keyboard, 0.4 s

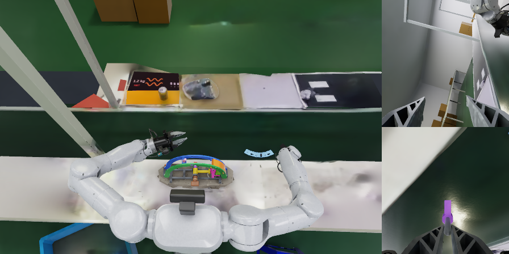R 578 1243 591, 43 77 47, -62 -13 77, 5. L -58 1005 582, 95 -13 28, 19 95 -23, 39. Camera 1317, -2 85 53, 100 2 0

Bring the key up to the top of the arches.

R> a19 r11 s1 i2 e1 j4 x5 L> d10 r8 k4 e2 j3
